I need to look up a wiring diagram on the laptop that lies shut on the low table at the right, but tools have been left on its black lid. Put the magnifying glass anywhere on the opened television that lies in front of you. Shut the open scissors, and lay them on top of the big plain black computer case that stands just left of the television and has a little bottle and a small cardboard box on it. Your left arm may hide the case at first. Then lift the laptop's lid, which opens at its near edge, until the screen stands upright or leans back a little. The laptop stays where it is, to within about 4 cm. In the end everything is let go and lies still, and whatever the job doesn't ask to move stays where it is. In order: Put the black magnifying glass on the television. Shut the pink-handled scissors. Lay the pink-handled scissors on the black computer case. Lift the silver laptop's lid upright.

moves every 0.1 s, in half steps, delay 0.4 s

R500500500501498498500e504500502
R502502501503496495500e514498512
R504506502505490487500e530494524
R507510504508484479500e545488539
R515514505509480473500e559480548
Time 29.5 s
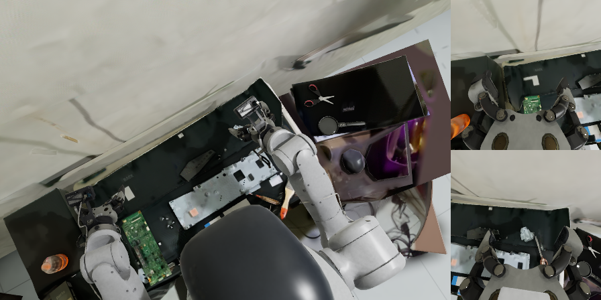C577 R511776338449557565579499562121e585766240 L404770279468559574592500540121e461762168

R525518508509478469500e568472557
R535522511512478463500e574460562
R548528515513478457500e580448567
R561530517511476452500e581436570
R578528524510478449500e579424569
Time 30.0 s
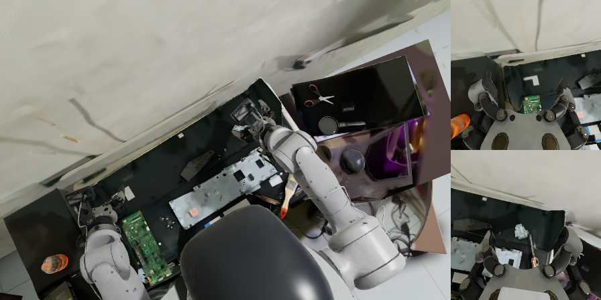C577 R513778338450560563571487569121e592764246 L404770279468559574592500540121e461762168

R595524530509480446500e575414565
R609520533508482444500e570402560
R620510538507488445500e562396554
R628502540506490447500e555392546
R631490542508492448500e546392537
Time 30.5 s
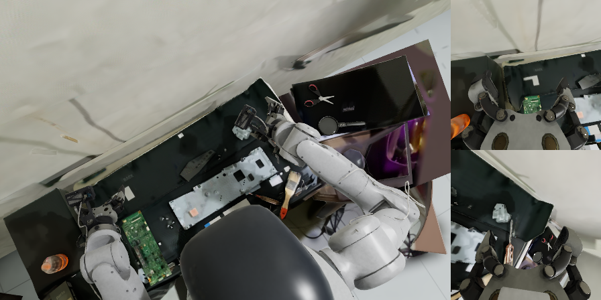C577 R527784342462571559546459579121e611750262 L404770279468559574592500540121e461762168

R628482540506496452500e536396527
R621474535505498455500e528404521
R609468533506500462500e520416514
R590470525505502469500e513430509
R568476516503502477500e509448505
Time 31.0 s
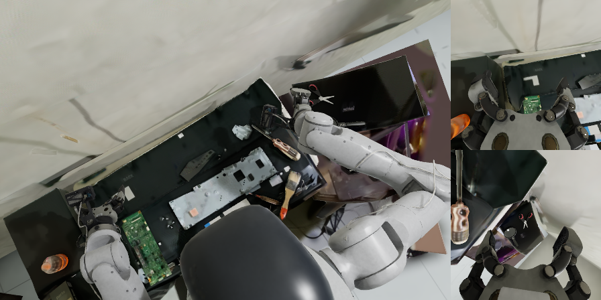C577 R560786351493579561510440579121e627724275 L404770279468559574592500540121e461762168

R539482511502500487500e506468501
R518492505e503486499
R506500501
hold
hold
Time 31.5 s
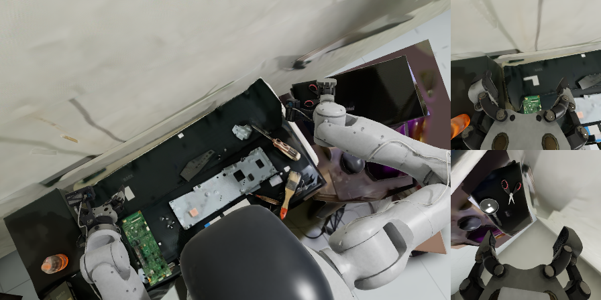C577 R581780357514576563494437577121e631707278 L404770279468559574592500540121e461762168

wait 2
R515526496490500502489
R529552492482500504489
R545560491479500503479
R546562489477498502484
R547562492477500502491
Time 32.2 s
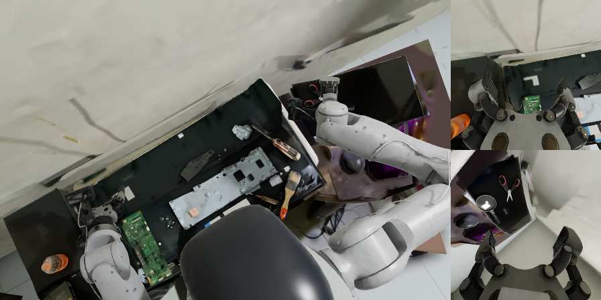C577 R584778358515576563493437577121e631705278 L404770279468559574592500540121e461762168

R545564491477500502484
R541564489478500504485
R541564489477500506491
R543564490478500504483
R539564493478500504484
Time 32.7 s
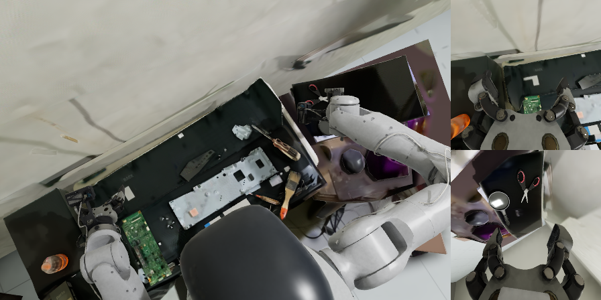C577 R593794355511588546493454589094e631704278 L404770279468559574592500540121e461762168

R536564491477500506491
R535562493479502507484
R531554496482502504485
R524544497485502504491
R516536499488500505500e481516515
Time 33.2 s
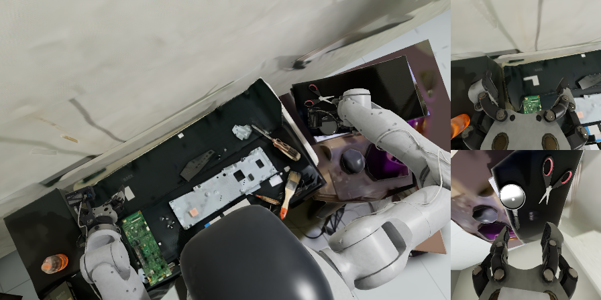C577 R603810352506596526492474596068e630713277 L404770279468559574592500540121e461762168

R511524501492500503500e487502516
R513516500494500499491
R508516502495500502491
R507516499495500502494
R507514499495500502500
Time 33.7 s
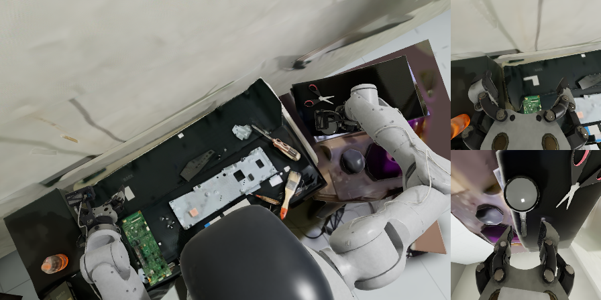C577 R610822350502599512493489599053e625722279 L404770279468559574592500540121e461762168

R506512501e492494516
R504512500497500501500e492490516
R511508501496500500500
R510504503
R503504504
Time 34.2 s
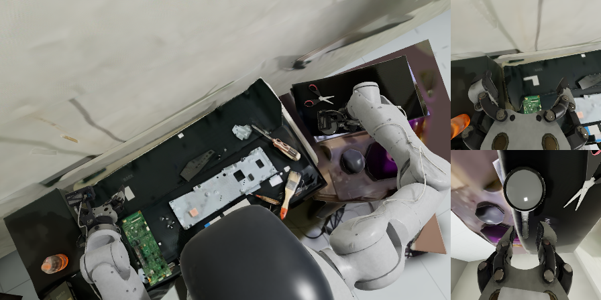C577 R612826350501600507493494600044e623724281 L404770279468559574592500540121e461762168

hold
hold
hold
hold
R500510500
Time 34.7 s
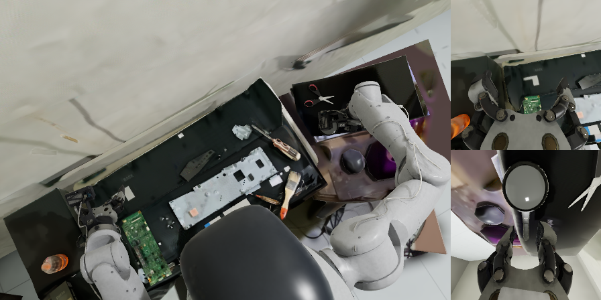C577 R614828350501600504493496600044e621724283 L404770279468559574592500540121e461762168

R503522499
R504528497
R503526499
R500520500e487500513
R499518502e488496514
R503508504499498497460
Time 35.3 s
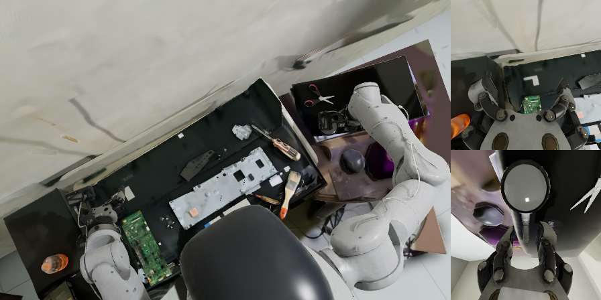C577 R614831350501600504493496600044e620725283 L404770279468559574592500540121e461762168

R503500504501498498460
R497500501500500500470
R500500500500500500486
R502500501500500500486
R502500501500500500486
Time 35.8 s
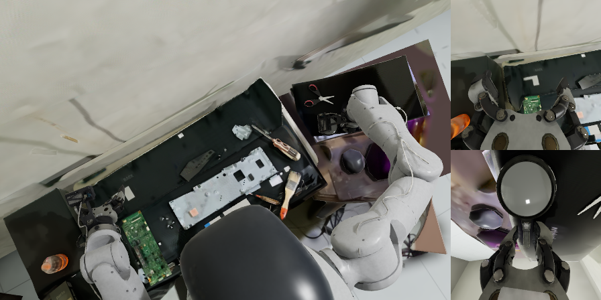C577 R615835350501600504492496600023e617726285 L404770279468559574592500540121e461762168

R500476500
R498450499
R492422503507498499490
R483408503511498496490
R476404499512498495490
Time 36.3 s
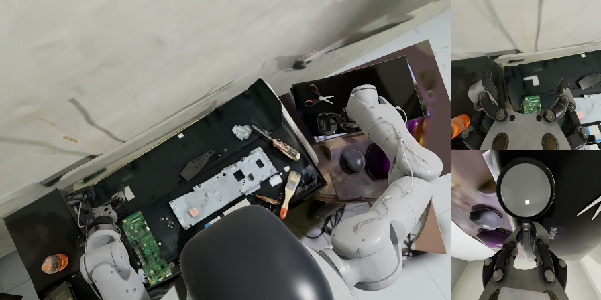C577 R614835349501600504492496600015e618725285 L404770279468559574592500540121e461762168

R471404499512496495490
R470404498513496496490
R468404502513498496490
R469404500513496496490
R467402503515496496490
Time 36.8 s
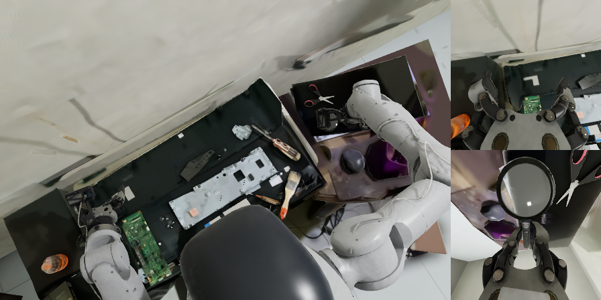C577 R610817349502600509493491599015e626714282 L404770279468559574592500540121e461762168

R476420503512498495490
R480438503509498496490
R487468503
R496486504
R501496503
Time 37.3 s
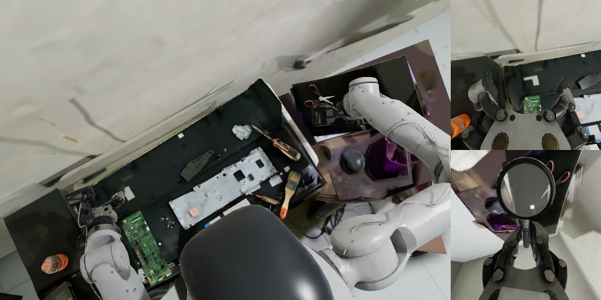C577 R602794348506598520490481598015e632699278 L404770279468559574592500540121e461762168

R501496503
R501496503
R498496504
R499498502
hold
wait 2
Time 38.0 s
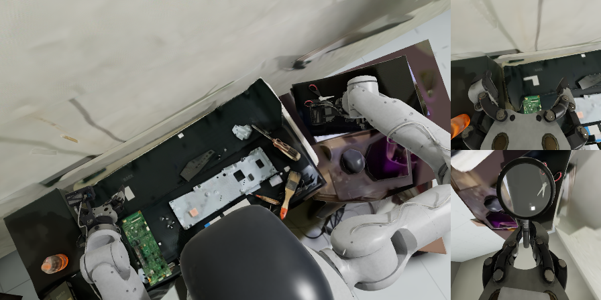C577 R599787349508597523489478597015e633696277 L404770279468559574592500540121e461762168

hold
R480502481499498502490
R460502460496494503490
R448504447493490501490
R448504447494490499490
R446504448495492502490
R444504447495492502490
R447504446495490502490
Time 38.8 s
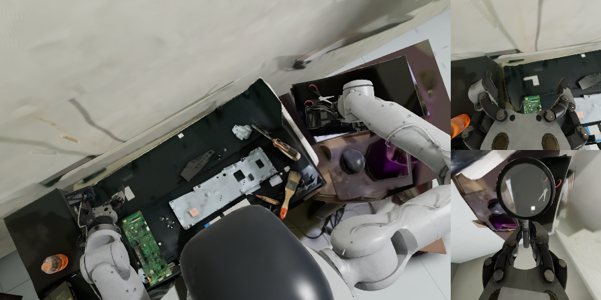C577 R594786344506597522487478597015e633695277 L404770279468559574592500540121e461762168

R444504447495490502490
R447504446495492502490
R442504446496490503490
R444502447496490503490
R442504446494490504490
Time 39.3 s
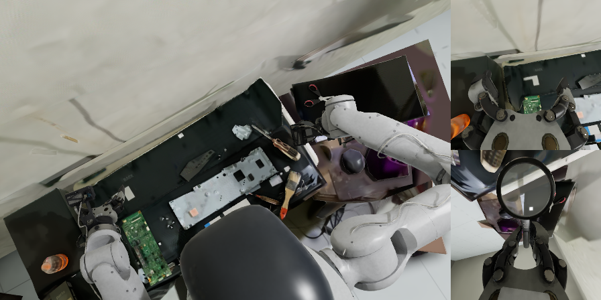C577 R581787332504598519480482596015e632697277 L404770279468559574592500540121e461762168

R442504446494490504490
R441502448495492502490
R442502446495492502490
R439502444494490504490
R440502445494490504490
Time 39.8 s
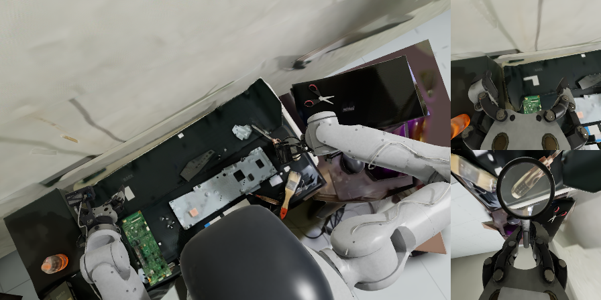C577 R570787320502599516474485595015e631702279 L404770279468559574592500540121e461762168

R439504447496490504490
R440504445494490504490
R442504446495490502490
R441502452496490503490
R441502452496490503490
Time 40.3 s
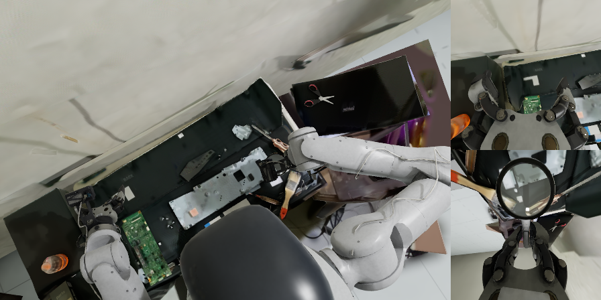C577 R555788306501599511467489594015e625713284 L404770279468559574592500540121e461762168

R444504451497490501490
R445506450497490501490
R442508451496490503490
R445510450496490503490
R447514451497492501490
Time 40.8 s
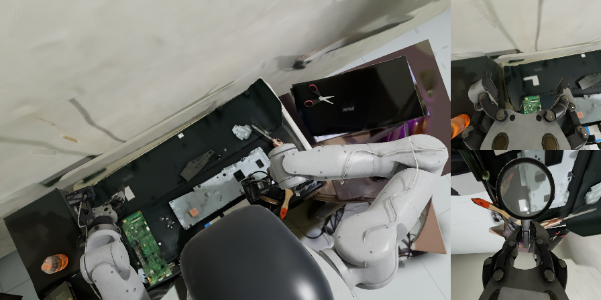C577 R542790293498600507461493592015e615717292 L404770279468559574592500540121e461762168

R446518448497492501490e424510531
R447518451497492501490
R449518454497492501490
R455518457497494501490
R463518459497494501490e436496517
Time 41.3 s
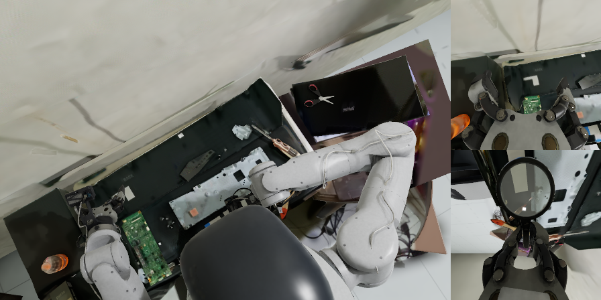C577 R529793280497600504456495590015e600720300 L404770279468559574592500540121e461762168

R470516467e441482519
R479508485
R482506487500496500490
R485506486
R488506485e464474513
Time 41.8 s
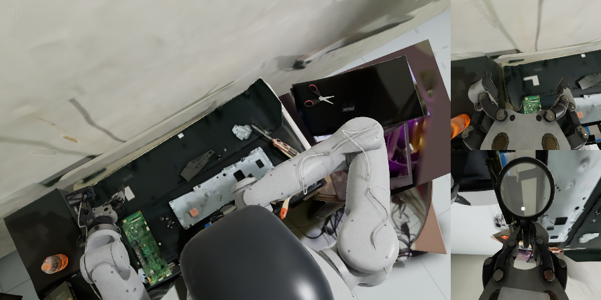C577 R518798270496600501452497588015e584723304 L404770279468559574592500540121e461762168

R489506486e462464517
R488502496
R489504495500496500490
R489504490e471476508
R493504492e468468511
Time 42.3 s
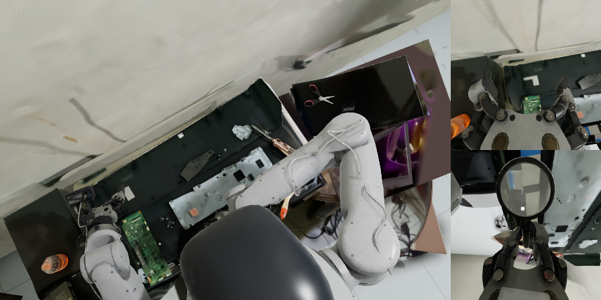C577 R514799266496600500451498587015e576720307 L404770279468559574592500540121e461762168

R495500502
hold
hold
hold
R497524501
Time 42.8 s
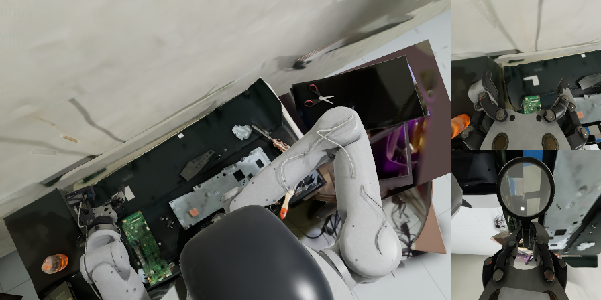C577 R512800264495600500450498586015e570715309 L404770279468559574592500540121e461762168

R496540503
R502536501
R501530498e481494502
R498528499e479490503
R500524504
R498520504
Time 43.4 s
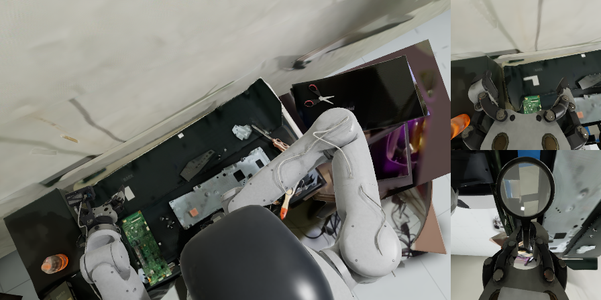C577 R511805265495600501450497586015e569716308 L404770279468559574592500540121e461762168

R500516500
R501514498
R501514498e488496501
R501514498e487496500
R500514500
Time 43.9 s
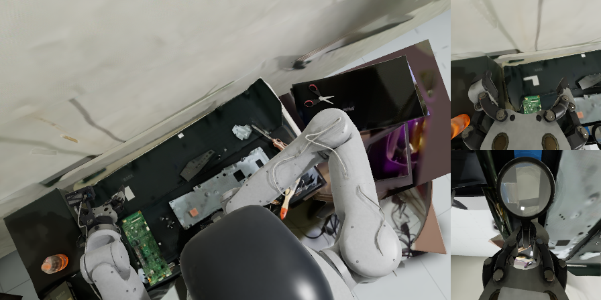C577 R510810266495600501450497587015e566716308 L404770279468559574592500540121e461762168

R500508500
R501504498
hold
hold
hold
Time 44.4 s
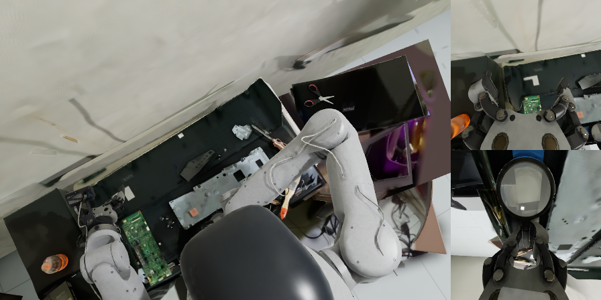C577 R510813265495600501450497586015e564716308 L404770279468559574592500540121e461762168

hold
hold
R501502498500498500525
R501502498500498500525
R501500498498500499520
R499498502500500500505
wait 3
R500474500
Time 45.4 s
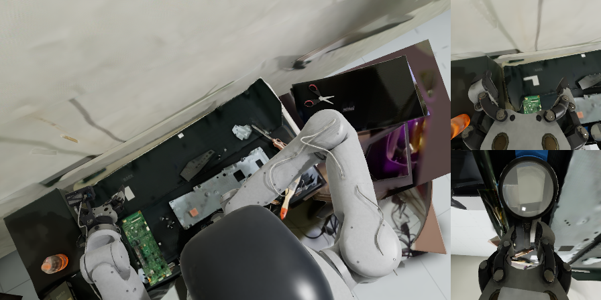C577 R511814265496600500449498586039e564716308 L404770279468559574592500540121e461762168

R499448502
R502422510500500500506
R508406520500500500506
R511400528501500503510
R511402530503500504508
R512422526502500501508e530432506
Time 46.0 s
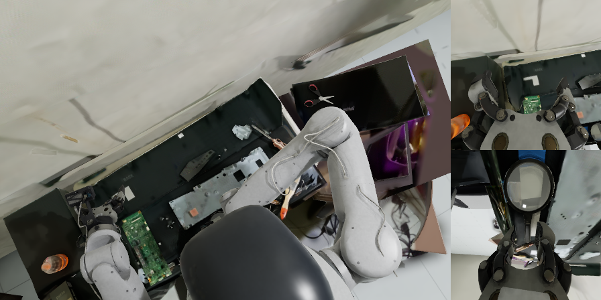C577 R511809265496600500449498586039e565714309 L404770279468559574592500540121e461762168

R507440521501500503505e519436503
R503468517
R501488507
hold
hold
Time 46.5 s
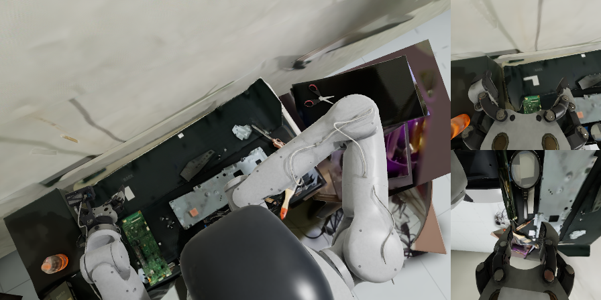C577 R514786270497600499449499586054e573699311 L404770279468559574592500540121e461762168

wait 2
R501504507500506500500e502500501
R497508528496524498500e512498499
R495514563494548499500e528496498
R494520600493570501500e543496495
R504524634493588501500e555496492
R515524669494604504500e564496490
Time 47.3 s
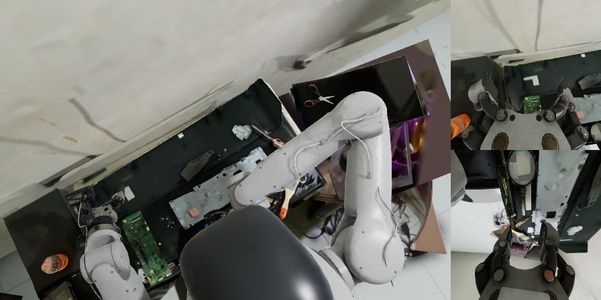C577 R515783272496600499452499588055e576695311 L404770279468559574592500540121e461762168

R538522701497616505500e571496484
R572520725502622505500e573496479
R613514734506626505500e576498473
R653508730511626505500e575500471
R687504711513618505500e571502466
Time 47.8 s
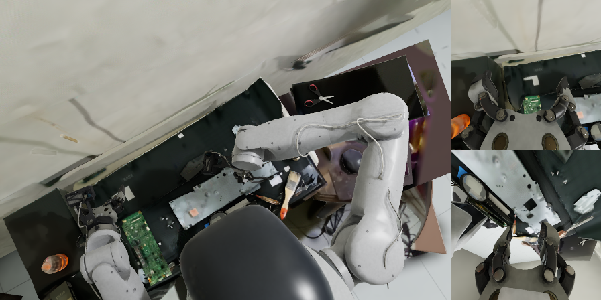C577 R515788300492600496524506597055e588694309 L404770279468559574592500540121e461762168

R709500677513610502500e564504467
R709496637512598499500e554504469
R689494596510580498500e543504472
R651494561507558499500e531504478
R594496532504534500500e518502487
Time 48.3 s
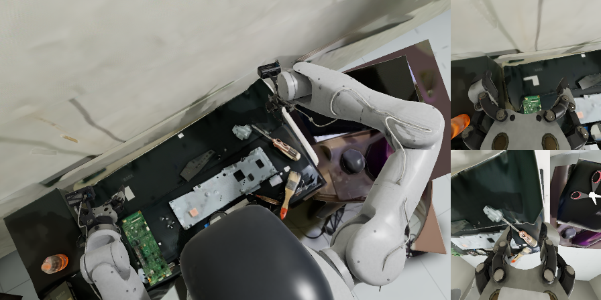C577 R540791349489599512594507533055e604694303 L404770279468559574592500540121e461762168

R538498513501514498500e507502495
R507500504
hold
hold
hold
